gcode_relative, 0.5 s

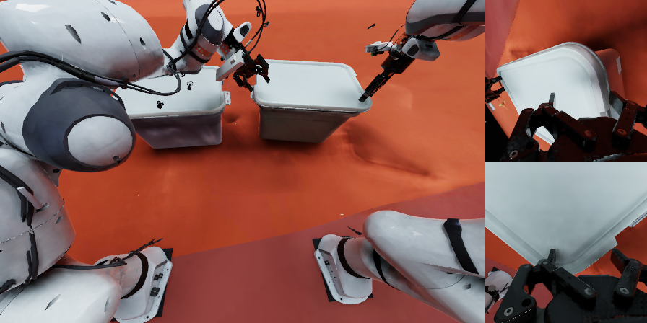R 579 -554 316, -8 11 -99, 57 -81 -13, 88. L 648 -97 336, -9 -66 -74, 36 67 -64, 88. Camera 67 22 694, 50 -5 -86, -6 -100 2

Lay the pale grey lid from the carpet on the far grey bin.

T1 G91 G1 X26.6 Y-19.2 Z-19.0 A-0.3 B-0.3 C-0.4 S87.8
T2 G91 G1 X27.4 Y-14.3 Z-19.6 A-0.6 B-1.4 C0.0 S87.5
